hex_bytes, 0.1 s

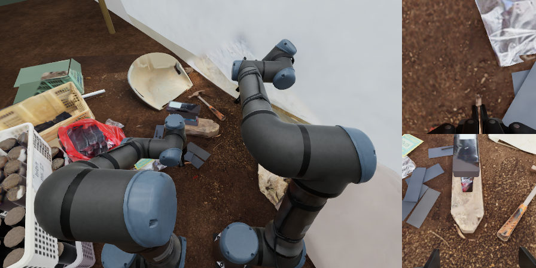R 171 642 734, -49 87 10, 20 0 98, 88. L -101 867 493, 1 100 -1, -17 1 98, 6. Camera 919, 0 79 62, 100 0 0

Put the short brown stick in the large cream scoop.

8008008008008008000007FC7FE808800800800FFF
